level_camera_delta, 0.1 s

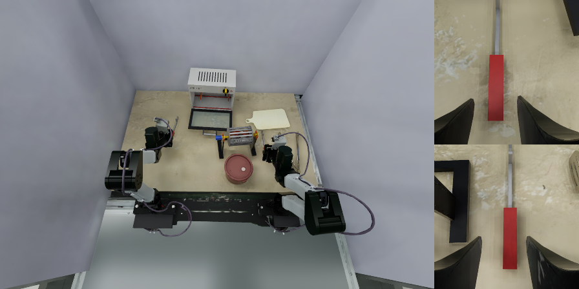R 298 913 448, -8 47 88, 100 2 8, 47. L -260 923 535, 17 50 85, 98 0 -19, 46. Camera 979, 2 88 47, 100 -2 0

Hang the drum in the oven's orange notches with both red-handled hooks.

R507503497499502497501 L500492510504499500499
